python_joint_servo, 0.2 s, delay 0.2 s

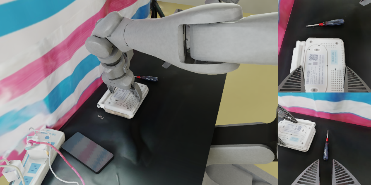R joints -51 -67 -41 -129 121 -47 -63, 508 -180 96, 51 13 -85, 24 -97 0, 29. L joints 0 22 107 -59 -42 21 -54, 606 3 41, 3 -41 -91, -100 2 -4, 102. Camera 288 672 664, 28 -71 -64, -93 -37 0
right.servo_j([-0.895, -1.176, -0.720, -2.254, 2.118, -0.822, -1.104])
right.gripper.move(0.029)
left.servo_j([0.002, 0.385, 1.866, -1.030, -0.731, 0.368, -0.936])
left.gripper.move(0.102)

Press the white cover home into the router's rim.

right.gripper.move(0.030)
left.servo_j([0.000, 0.420, 1.863, -1.069, -0.735, 0.365, -0.929])
left.gripper.move(0.114)
